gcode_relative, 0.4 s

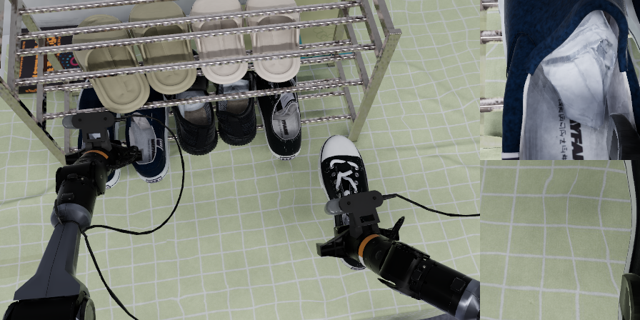R 237 -144 136, 48 14 -86, 10 -99 -10, 6. L 475 277 119, 63 -5 -78, -7 -100 1, 9. Camera 12 75 1017, 41 -5 -91, -13 -99 0

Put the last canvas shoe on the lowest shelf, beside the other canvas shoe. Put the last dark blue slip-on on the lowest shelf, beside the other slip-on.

T1 G91 G1 X11.3 Y0.3 Z0.4 A0.0 B0.0 C0.0 S0.0
T2 G91 G1 X-1.3 Y0.3 Z-0.4 A0.0 B0.0 C0.0 S22.2
